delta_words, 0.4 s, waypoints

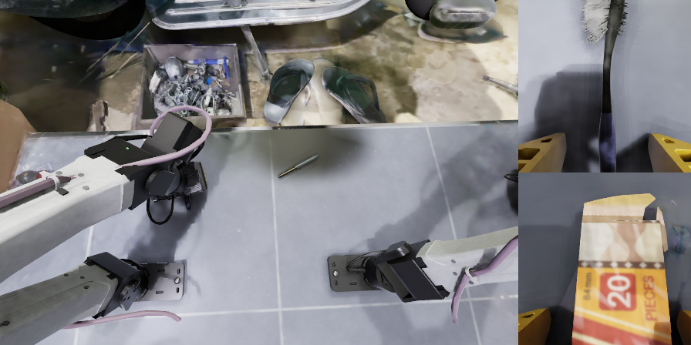R 661 543 118, 67 72 -19, -26 -1 -97, 85. L -163 543 143, -6 98 20, 96 0 28, 54. Camera 719, 2 95 30, 100 -2 0

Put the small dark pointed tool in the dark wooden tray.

R left 1 down 1 tipleft 1 close 11 L down 5 near 3 tipnear 1 close 11
